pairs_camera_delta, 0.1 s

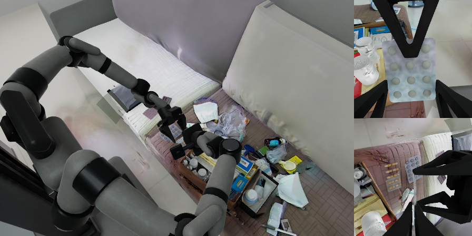R 35 82 922, -41 8 91, -43 -90 -11, 3. L 12 75 964, 50 86 -8, -82 44 -36, 57. Camera 1042, 0 -55 -83

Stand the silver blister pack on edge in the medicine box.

R: rotation rx=+0.0 ry=-0.4 rz=+0.2 grip=-3 | L: position x=+0 y=+0 z=+0 rotation rx=+0.0 ry=-0.1 rz=-0.1 grip=-4
